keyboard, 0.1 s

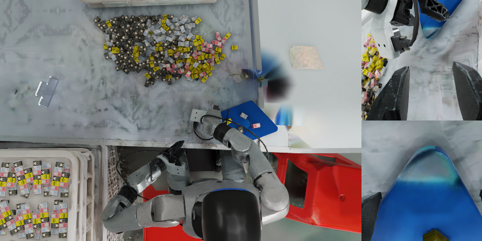R 147 1091 57, 16 99 -2, 22 -2 98, 81. L 11 994 -45, 71 45 54, 11 69 -72, 33. Camera 1097, 0 100 5, 100 0 0

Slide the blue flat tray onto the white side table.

R> d3 L> x1
